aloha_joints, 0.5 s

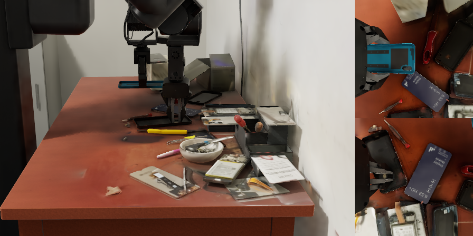R joints -47 0 91 -80 -46 76 0, 269 93 17, 1 11 -99, 99 -10 0, 15. L joints -5 82 -58 -124 112 28 49, 165 321 70, 0 0 -100, 0 -100 0, 77. Camera 195 -1340 460, 5 95 -30, 100 -5 0
[-0.094, 1.430, -1.015, -2.168, 1.954, 0.497, 0.854, 0.72, -0.816, 0.002, 1.590, -1.399, -0.798, 1.332, 0.005, 0.14]

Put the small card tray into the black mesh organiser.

[-0.094, 1.430, -1.015, -2.168, 1.954, 0.497, 0.854, 0.62, -0.773, -0.029, 1.465, -1.482, -0.851, 1.446, -0.118, 0.00]
